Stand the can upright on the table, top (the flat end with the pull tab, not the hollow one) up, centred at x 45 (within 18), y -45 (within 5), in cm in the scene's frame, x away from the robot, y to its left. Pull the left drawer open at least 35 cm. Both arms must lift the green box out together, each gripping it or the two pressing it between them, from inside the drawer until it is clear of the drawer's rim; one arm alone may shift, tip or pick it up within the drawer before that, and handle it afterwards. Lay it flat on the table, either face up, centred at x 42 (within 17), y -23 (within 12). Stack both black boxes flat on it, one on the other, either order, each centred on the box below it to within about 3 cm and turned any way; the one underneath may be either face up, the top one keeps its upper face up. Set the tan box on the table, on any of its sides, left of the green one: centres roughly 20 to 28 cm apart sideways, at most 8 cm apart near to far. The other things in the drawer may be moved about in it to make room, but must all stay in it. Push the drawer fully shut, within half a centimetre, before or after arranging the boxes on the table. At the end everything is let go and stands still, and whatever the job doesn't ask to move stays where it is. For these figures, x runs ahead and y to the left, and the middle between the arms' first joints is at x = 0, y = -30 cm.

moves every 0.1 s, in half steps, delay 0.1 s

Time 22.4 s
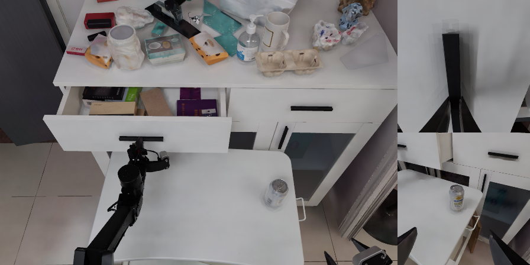C554 R595720311465525590593500536088 L453720397502505600500600495013

L500510395
L500510395
L500510395
L501510397
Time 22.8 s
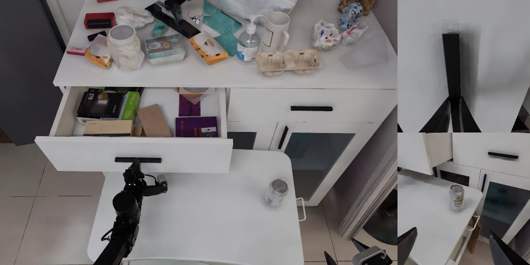C554 R595720311465525590593500536088 L452720377502504600500600496013

L501510397
L501510397
L501510399
L501508403
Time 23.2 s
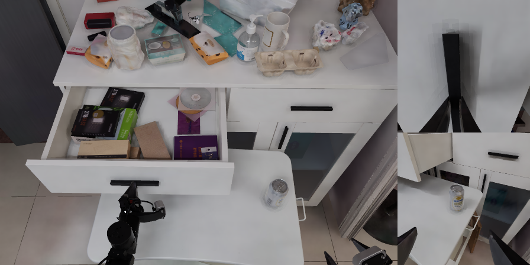C554 R595720311465525590593500536088 L452720357502504600500600496013

L501506415
L502506425
L502506439
L503506447
